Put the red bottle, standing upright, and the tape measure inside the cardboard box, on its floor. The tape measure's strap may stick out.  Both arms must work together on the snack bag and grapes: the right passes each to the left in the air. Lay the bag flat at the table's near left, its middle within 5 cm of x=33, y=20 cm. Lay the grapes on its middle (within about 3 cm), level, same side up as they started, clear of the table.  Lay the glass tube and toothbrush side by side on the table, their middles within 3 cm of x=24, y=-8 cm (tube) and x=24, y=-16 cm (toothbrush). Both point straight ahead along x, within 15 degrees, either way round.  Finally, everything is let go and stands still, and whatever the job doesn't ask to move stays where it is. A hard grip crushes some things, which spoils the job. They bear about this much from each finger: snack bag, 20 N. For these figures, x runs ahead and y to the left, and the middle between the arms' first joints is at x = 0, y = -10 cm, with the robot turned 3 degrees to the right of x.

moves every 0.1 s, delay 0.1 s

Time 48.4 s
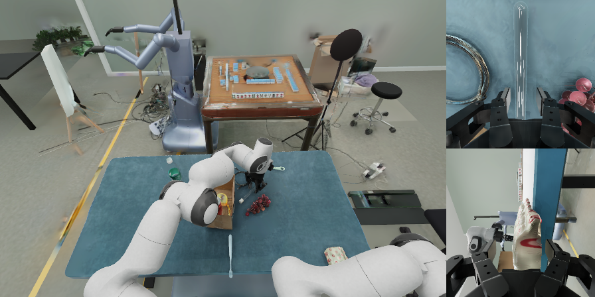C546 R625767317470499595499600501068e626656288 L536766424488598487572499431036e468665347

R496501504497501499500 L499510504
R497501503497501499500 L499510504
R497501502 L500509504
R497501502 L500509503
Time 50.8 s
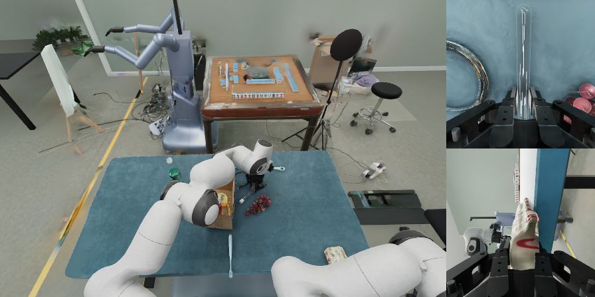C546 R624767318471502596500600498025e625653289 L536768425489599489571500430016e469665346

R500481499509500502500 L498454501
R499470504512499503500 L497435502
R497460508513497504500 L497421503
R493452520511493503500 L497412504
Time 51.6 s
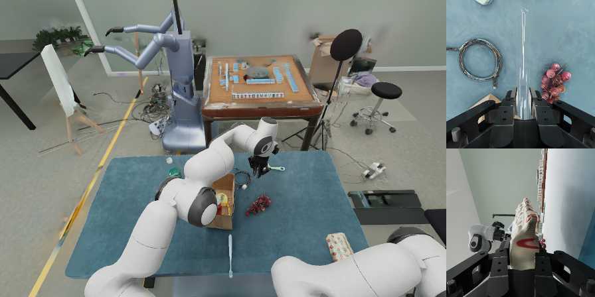C546 R623753327469485594495599515025e623650289 L539735426490599489572499430016e468655342

R465452527500482501500 L483458488499496502490
R461459518499482501500 L476473477498494501490
R457463514498481501500 L468479467497491501490
R465472509498485501500 L469483471498491502490
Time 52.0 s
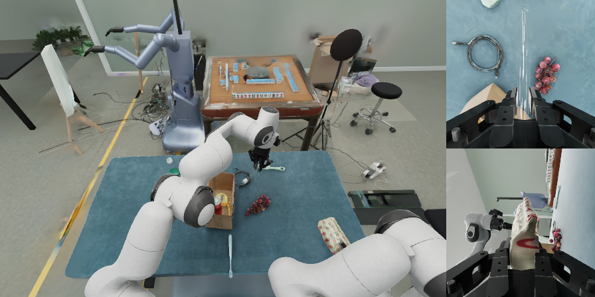C546 R615739339453481586492598517025e615639296 L538720423492599489573498432016e466647339

R463473509498484500500 L463485466499490502490
R461475508497483500500 L461488461499488501490
R456474509497480500500 L459492455499487501490
R462477507497483499500 L462493460500489501490
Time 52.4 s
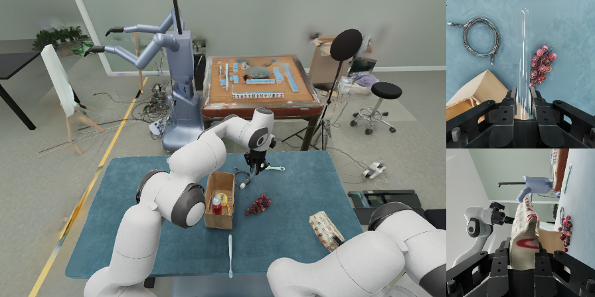C546 R607733343442480579489598517025e610635299 L533717415495599486578496438016e460635333

R461477508497482499500e473473499 L461493458500489502490
R460476507496481499500 L461493457500489501490
R457474507496480499500 L461493453500488501490
R463478504496483498500 L466493461500490501490
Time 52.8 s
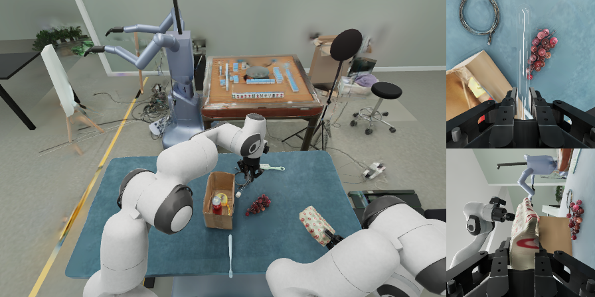C546 R598728347431479570486598515025e606631300 L525717405497599485584494445016e454625325

R461477504497483498500 L465493460501489501490
R460477505497482497500 L465493458501489500490
R457476505497480498500 L463493455500488500490
R462480503497482498500 L467493461500490501490
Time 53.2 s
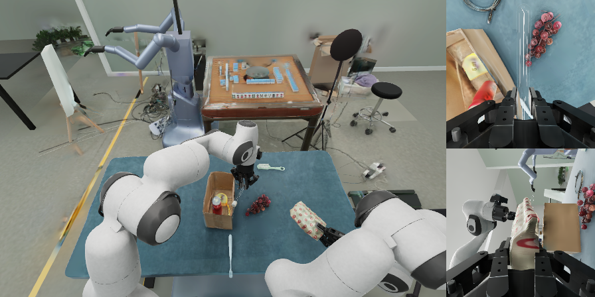C546 R589722351422479559484598513025e600627302 L518717394499599484588493453016e448617315

R461480503496482497500 L466493460501490501490
R460480502496481497500 L467493460501489500490
R457479502496480497500 L466494456501488500490
R463482500497483496500 L469494462501490501490
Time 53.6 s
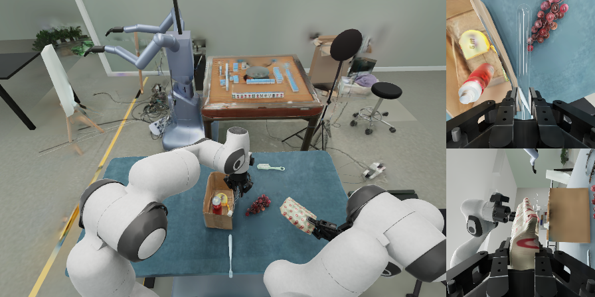C546 R580718355414479547482598511025e595624304 L512717384502598483592491462016e443611305

R462483500497482496500 L468493461501490501490
R460484499497481495500 L468493460501489500490
R457484500496480495500 L466493457501488500490
R463487498496483495500 L470494463501490501490
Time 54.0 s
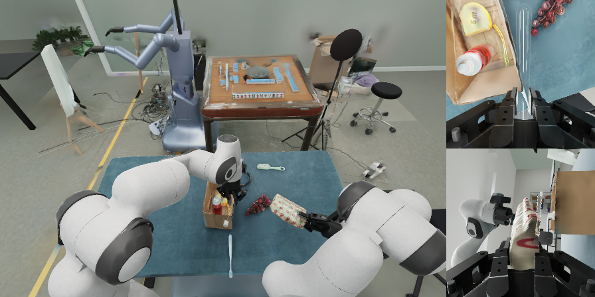C546 R571714358409480536481598509025e591621306 L506717375505598482595490469016e439608296

R462489498496482493500 L468494462502490501490
R461491498497482493500 L468494460502490500490
R459491499497480492500 L466494457501489500490
R466493497497483493500 L470494464501491500490
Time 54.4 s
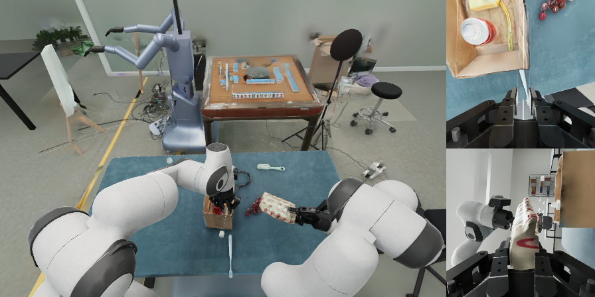C546 R560710362404481521482598505025e585619308 L498717363508598482597488480016e433606283

R467495497497483492500 L469494463502490501490
R469496498497484492500 L469495462502489501490
R469496499497483491500 L467496458501488500490
R475497498497485492500 L472496464502491500490e480511443
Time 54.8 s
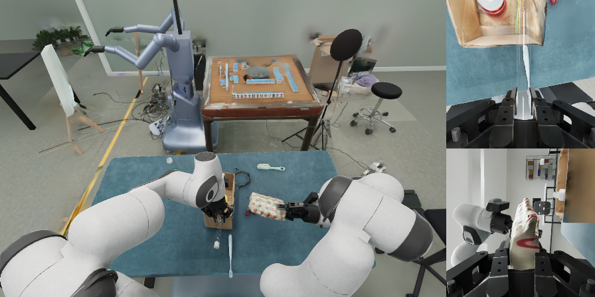C546 R549708364402484508484599503025e580618309 L492716353511598482598487489016e427606271

R484498495498489493500 L472505465502491501490e482512447
R494499492498493494500 L472514466502491501490
R500500490498495494500 L471523465502490502490
R503500490498496495500 L476519474502493502490
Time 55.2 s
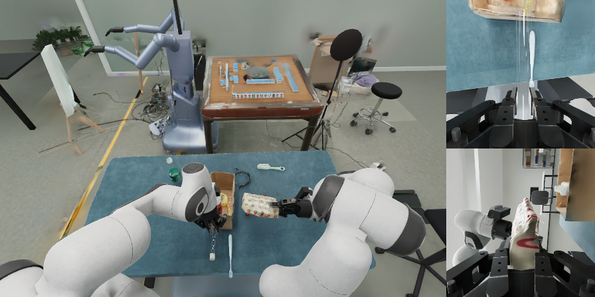C546 R543708365401486500486599502025e577617311 L486719343515597482599485497016e423608260

R503500490498496495500 L482526482502495502490
R503499490498496495500 L488531490502496502490
R503499491498497495500 L493540493502498502490
R502498494499498496500 L495533494501499503490
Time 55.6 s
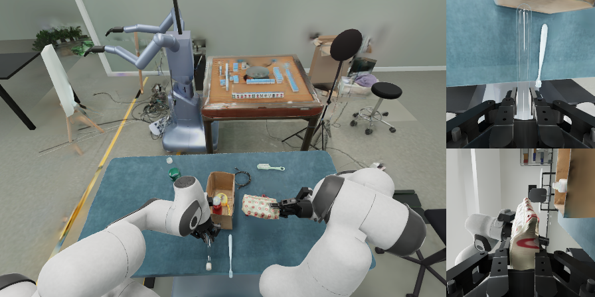C546 R544708364401489498489599500025e577617310 L481727338516597485599484503016e421609255

R501498496 L499538495500501503490
R499499498 L502541497499502503490
R498501498 L504546499499503502490
R498503499 L503552499498504502490
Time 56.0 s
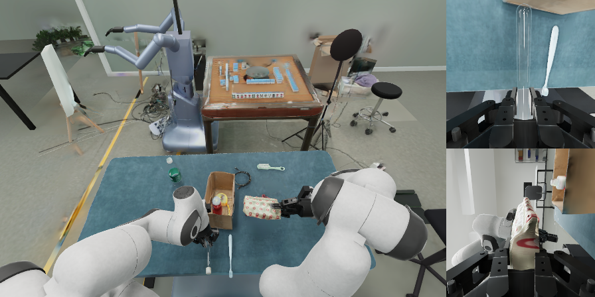C546 R545707363400492496492600500025e576615308 L479737338516598487599485506016e424608261

R498503499 L504555498497504502490
R498502499 L504553498497504502490
L506540497497504502490
L507534497497504501490
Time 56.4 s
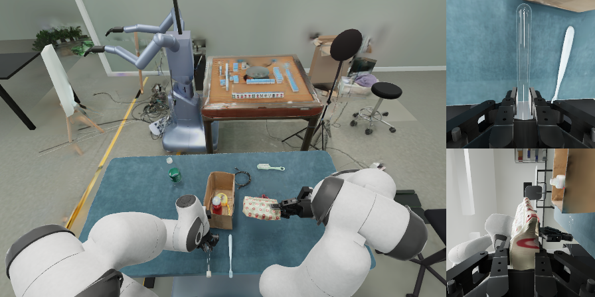C546 R544707362400492497492600499025e576615308 L478751338515598487599486506016e430606276

L509528499498504500490
L511524501498504500490
L511521501498504500490
L512519501498504500490
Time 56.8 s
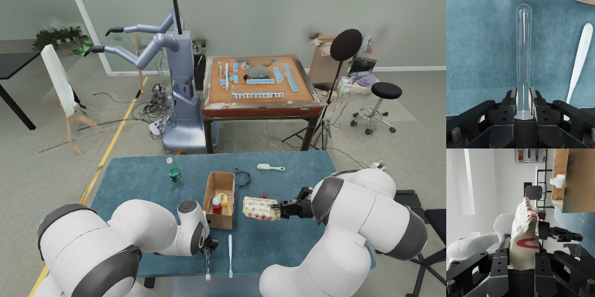C546 R544707362400492497492600499025e576615308 L477760338514598487599487506016e436606286

L513517501498504499490
L513513500498504499490
L513512499498504499490
L512511499498503499490
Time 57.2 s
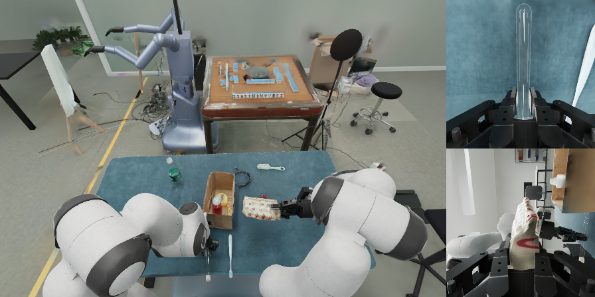C546 R544707362400492497492600499025e576615308 L477764338513598486599487506016e439607292

L512511499498503499490
L512511499498504499490
L513509499499504499490
L514507500499504499490
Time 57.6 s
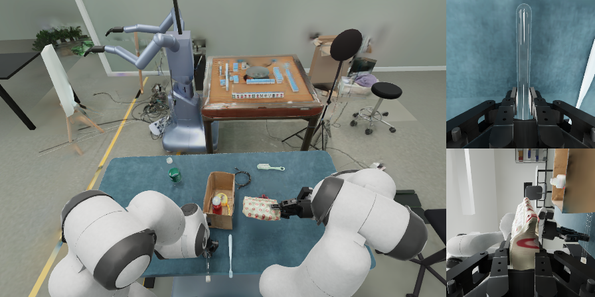C546 R544707362400492497492600500025e576615308 L476766338514598486599487506016e440608295

L514505499499504499490
L514503499498504499490
L514503499498504499490
R501500502 L513502499498504499490
